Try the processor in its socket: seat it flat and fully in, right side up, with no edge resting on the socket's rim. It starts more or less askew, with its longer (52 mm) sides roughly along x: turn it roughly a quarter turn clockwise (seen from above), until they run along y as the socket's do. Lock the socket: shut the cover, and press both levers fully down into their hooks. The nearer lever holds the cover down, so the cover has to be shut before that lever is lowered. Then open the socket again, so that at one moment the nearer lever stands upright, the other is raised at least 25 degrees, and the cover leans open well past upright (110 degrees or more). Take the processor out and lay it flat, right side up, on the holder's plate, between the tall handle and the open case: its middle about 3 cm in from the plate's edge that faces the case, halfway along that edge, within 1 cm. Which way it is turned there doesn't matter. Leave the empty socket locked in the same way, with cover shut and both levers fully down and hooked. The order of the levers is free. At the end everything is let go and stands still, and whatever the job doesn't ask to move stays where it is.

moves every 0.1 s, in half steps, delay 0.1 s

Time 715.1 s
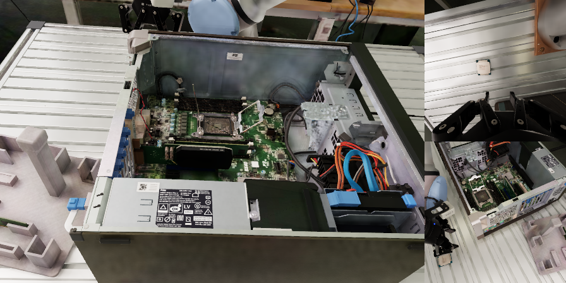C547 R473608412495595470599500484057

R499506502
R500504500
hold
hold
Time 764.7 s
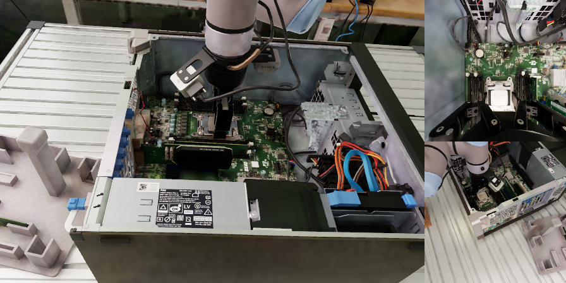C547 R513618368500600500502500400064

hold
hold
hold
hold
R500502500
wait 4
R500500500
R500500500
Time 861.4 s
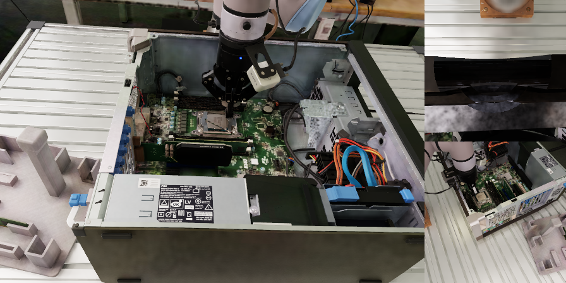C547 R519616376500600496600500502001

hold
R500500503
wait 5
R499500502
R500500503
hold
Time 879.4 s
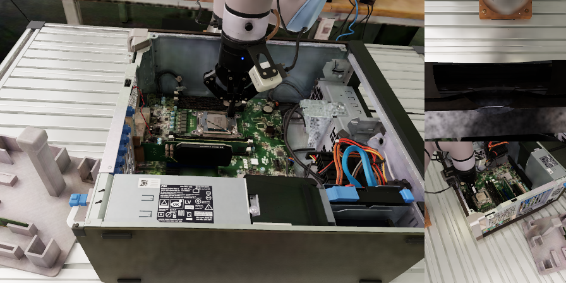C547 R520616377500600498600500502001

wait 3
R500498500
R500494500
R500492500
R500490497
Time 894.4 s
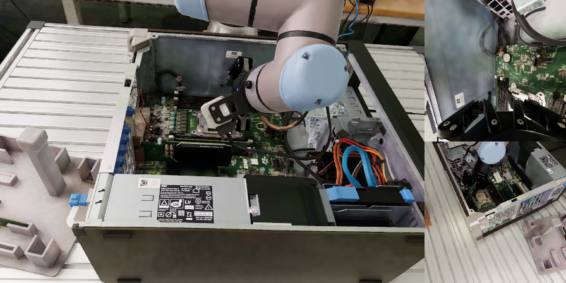C547 R516611383473568568502571429044

hold
hold
hold
R500500500
R499502502
hold
R499504502
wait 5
R500504503
R500504503
R500504503
R500504503
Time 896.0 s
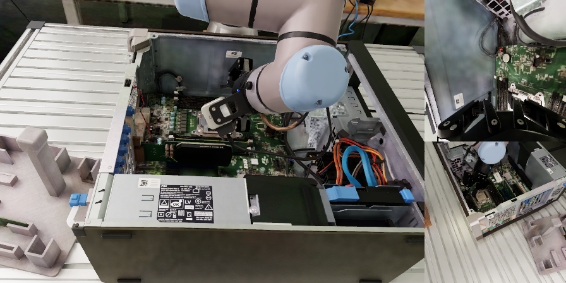C547 R516611383473568568501571429044

R497506500
R499500502
hold
R500498500
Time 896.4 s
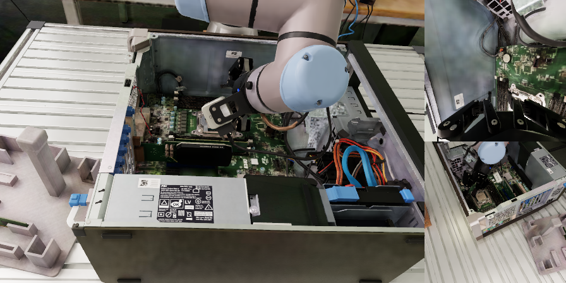C547 R516611383473568568502571430044

hold
hold
hold
hold
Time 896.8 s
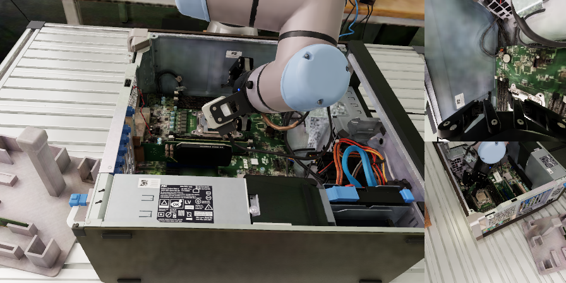C547 R516611383473568568502571429044

R499500502
R499500504
hold
hold
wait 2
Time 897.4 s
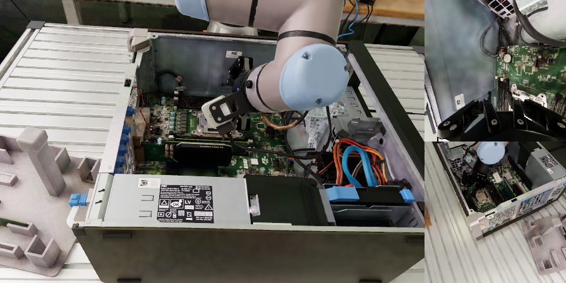C547 R516611383473568568501571429044

R500498497
R498500496
R498500496
R498500496
R498500496
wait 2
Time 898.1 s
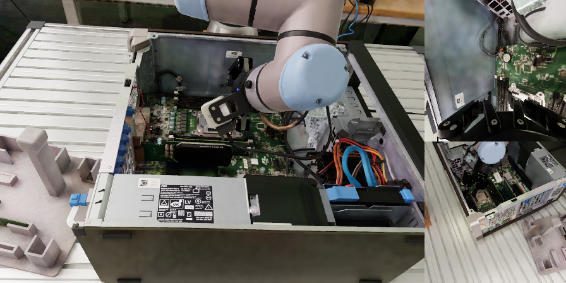C547 R516611383473568568501571429044

hold
R500502500
R502504501
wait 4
R500502503
R500502506
R502502504
R502502504
hold
hold
hold
R503504503
R503504503
R502504501
R502502501
R502502501
R503502503
R503504503
R503504503
R502504501
R502502501
R502502501
R503502503
R502504501
R502504501
R502502501
R499502502
R496502502
R496502502
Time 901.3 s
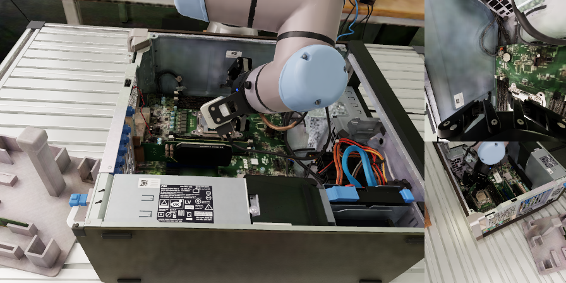C547 R516611383473568568502571429044

R494502500
R494502500
R494502500
hold
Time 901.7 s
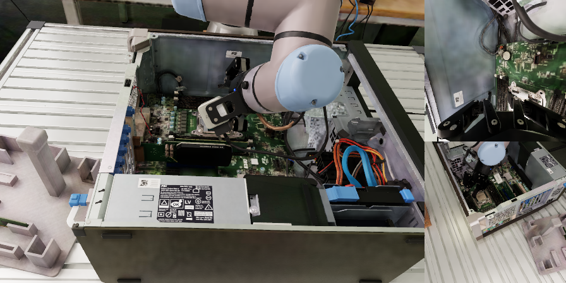C547 R515611383473568568502571429044

hold
hold
hold
hold
R500502500
R499504502
R499504502
R502504501
R502504501
R502504501
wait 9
R500504503
R500504506
R500504506
R500506506
R502498501
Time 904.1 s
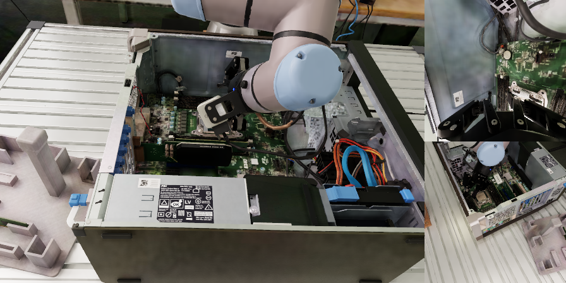C547 R514611384473568568502571429044

hold
R500500500
R500500500
hold
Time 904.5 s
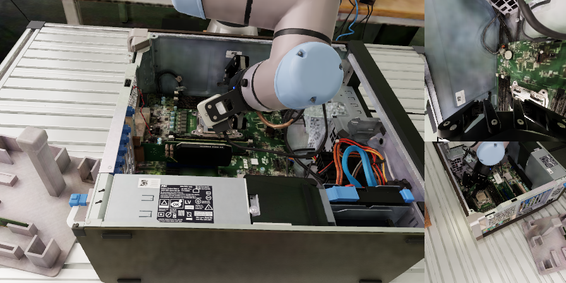C547 R514611384473568568502571429044

R502496501
hold
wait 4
R500492500494500500500
R498486499489498501500
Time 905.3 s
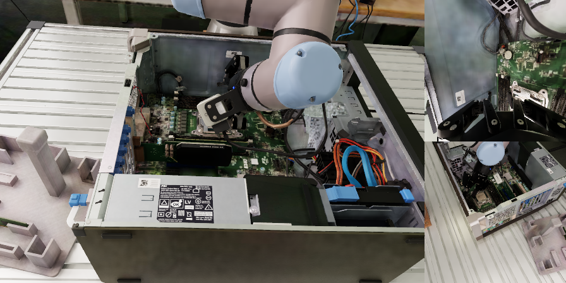C547 R514610384473568568501571429044

R500490497483498501486
R501502496484500500486
R501506496487500500486
R500506497489500498500
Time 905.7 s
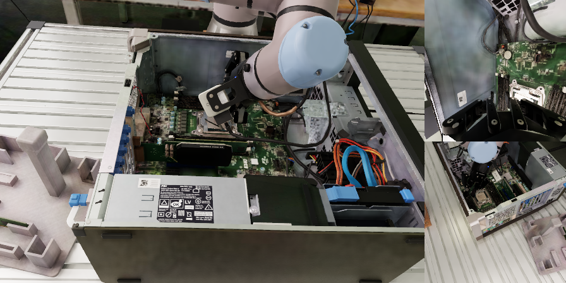C547 R514609383472574561502564423031

R500504497490500499500
R500506497489500501500
R501504498492500501500
R500506500
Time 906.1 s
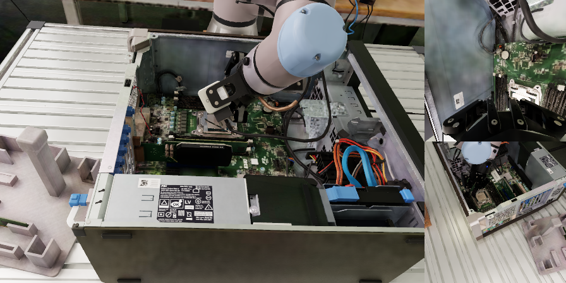C547 R514610382473578556502559419030

R502504501
R500506500
R500504503
R500506503
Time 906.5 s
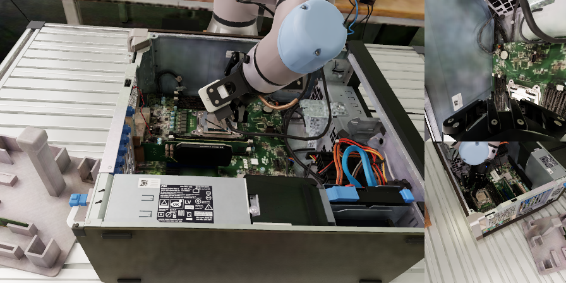C547 R514611382473579555502557418030

R500506503
R500508500
R502506501
R500506503
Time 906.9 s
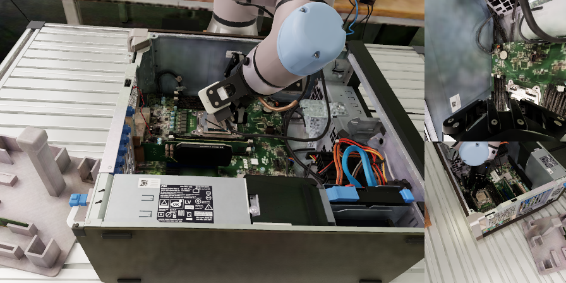C547 R514612382473579555502557418030

R500504503
R500506503
R500506503
R500504503
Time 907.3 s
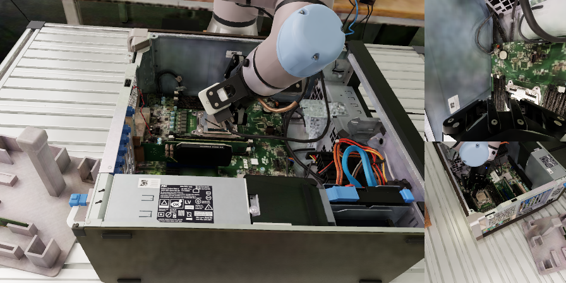C547 R514612382473579555502557418030

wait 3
R500502500
R500504500
R500504500
hold
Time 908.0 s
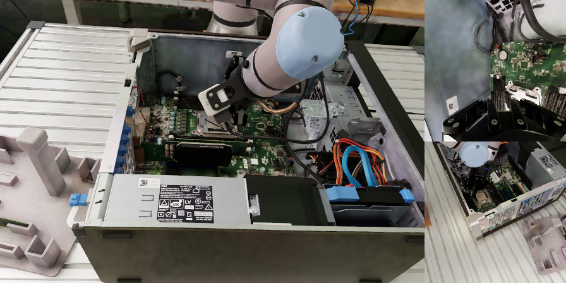C547 R515613382473579555502558418030

hold
hold
hold
hold
R500502503
R500502503
R499502504
R502502504
R500502503
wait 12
R502502504
R500502506
R500502506
R502500504
hold
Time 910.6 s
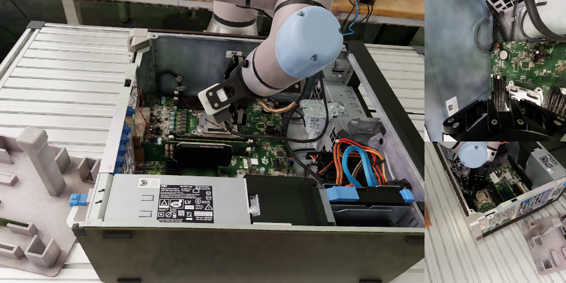C547 R514613383472579555502557418030

hold
R500500503
R502500504
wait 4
R500498503
R500496500
R500490500
R498482499
R498476499
R497474497
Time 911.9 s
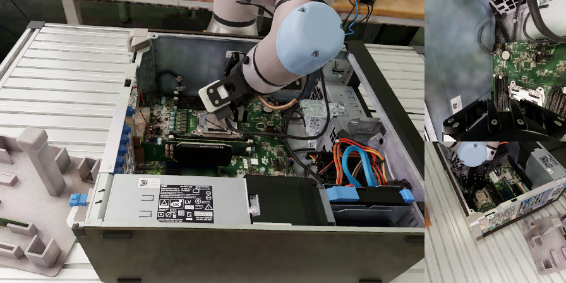C547 R515611383473579555502558418030

R498482496
R498492496
hold
hold
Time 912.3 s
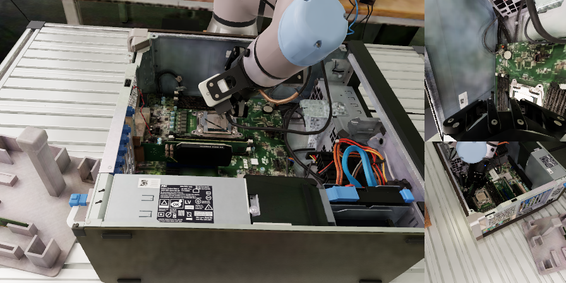C547 R514608383473579555502558418030

hold
R503498497507500501514
R505496497516500500514
R505496497520500501514
R504496498518500500500
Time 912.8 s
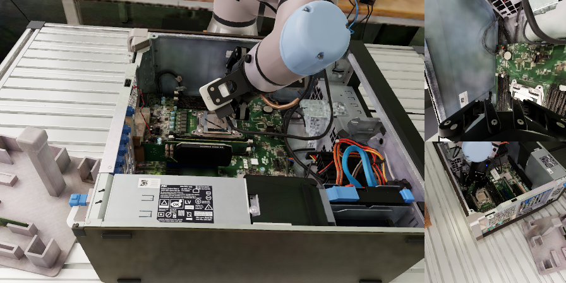C547 R515608383473576560502562422043

R504496498516500500500
R504496495521500500500
R504498495526500501500
R501500496524500502500
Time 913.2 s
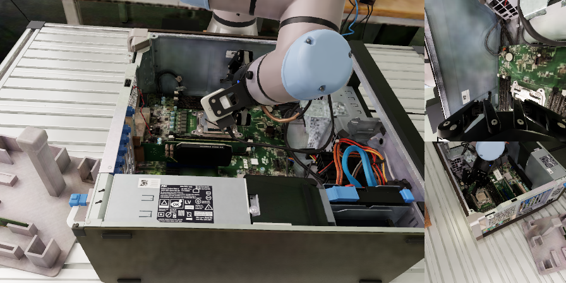C547 R516607382473568568502571430044

R500502500513500500500
R500504500
R500506500
R500506500
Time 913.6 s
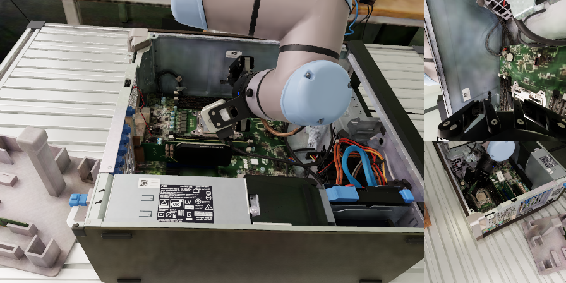C547 R516608382472562574501577436044

R500508500
R500510497
R500500500
R500500500
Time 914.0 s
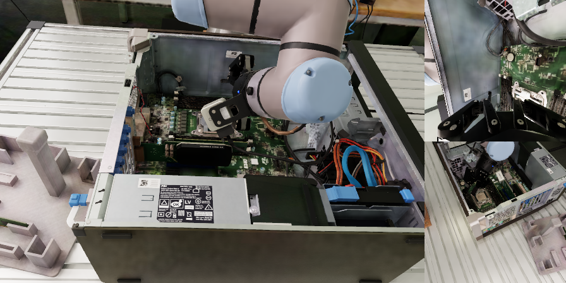C547 R516607383472562574501577436044

hold
R500496500
hold
hold
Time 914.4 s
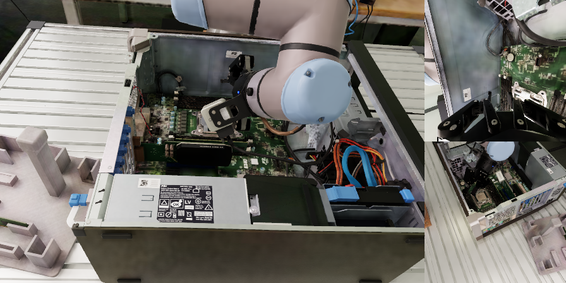C547 R516607382473562574501577436044

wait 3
R501490496486498501500
R502480489472498502500
R502480491472498502500
R502486489473498503540
R502490486469496505540
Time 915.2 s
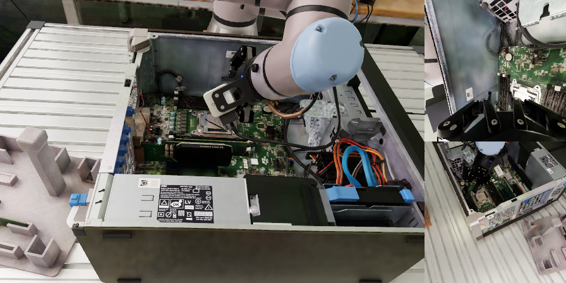C547 R516604381471571564501567426044

R503490479459496507540
R503494479459494507532
R503496479461494509520
R503496479461494509508
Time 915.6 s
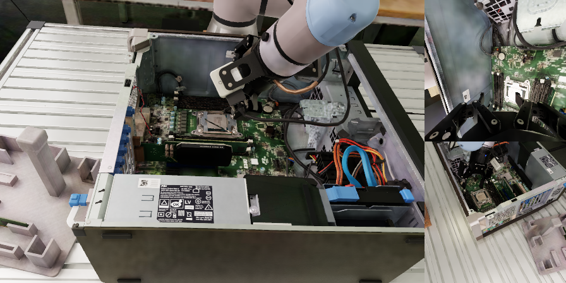C547 R516603377467583545501548412084

R503496479460496510500
R501498480460496510500
R501502480461496511500
R501506480461496511500
